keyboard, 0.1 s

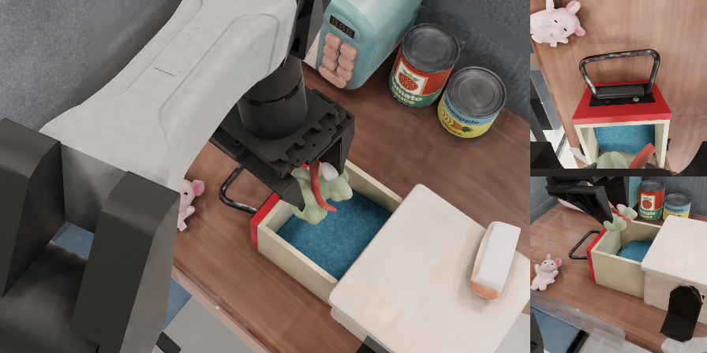R 49 643 244, 12 98 -13, 70 1 72, 43. Camera 770, 0 93 37, 100 0 0

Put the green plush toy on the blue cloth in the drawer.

> d6 f9 s2 x43
